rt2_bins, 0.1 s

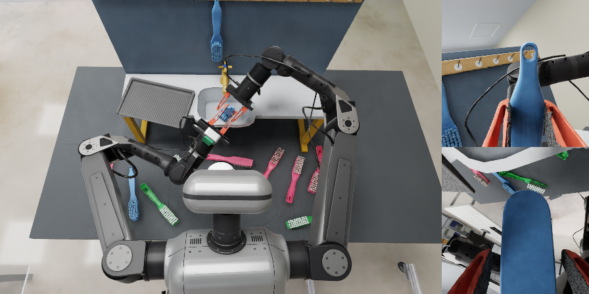R 453 -12 395, -39 58 -72, -54 -77 -33, 57. L 388 -16 514, 61 -62 48, -54 -78 -31, 24. Camera -17 24 1172, 41 -2 -91, -2 -100 1

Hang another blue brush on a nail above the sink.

0 128 128 128 128 128 128 93 128 128 128 127 128 128 255
